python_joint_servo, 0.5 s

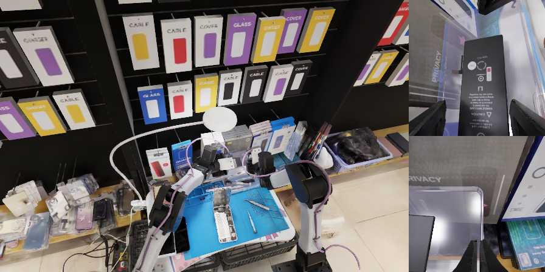R joints 4 119 52 36 -1 0, 507 -275 42, 86 6 -51, 8 -100 0, 2. L joints -38 151 121 -7 18 55, 508 -148 53, 42 -71 -57, -83 -4 -55, 54. Camera -139 99 1000, 66 -14 -74, -21 -98 0
right.servo_j([0.063, 2.070, 0.913, 0.627, -0.009, -0.007])
right.gripper.move(0.002)
left.servo_j([-0.656, 2.636, 2.118, -0.118, 0.316, 0.961])
left.gripper.move(0.054)

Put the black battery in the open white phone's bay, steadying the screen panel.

right.servo_j([0.063, 2.055, 0.927, 0.571, -0.003, 0.001])
right.gripper.move(0.000)
left.servo_j([-0.603, 2.770, 2.373, -0.327, 0.519, 0.759])
left.gripper.move(0.055)
